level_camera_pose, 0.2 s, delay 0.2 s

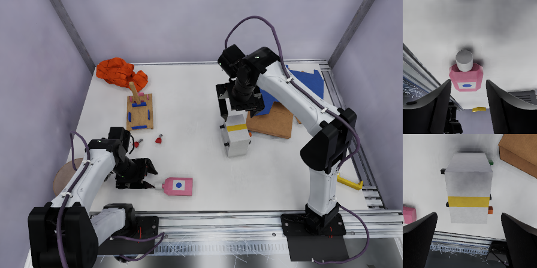R 110 666 460, -5 97 25, 99 1 17, 84. L -187 792 281, 22 97 1, 5 -2 100, 47. Camera 855, -2 86 50, 100 2 0
R527666365495597525599501517084 L453698320522597501505498600047

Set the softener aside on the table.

R527666365495597525599500517084 L454698319524597499504500600047
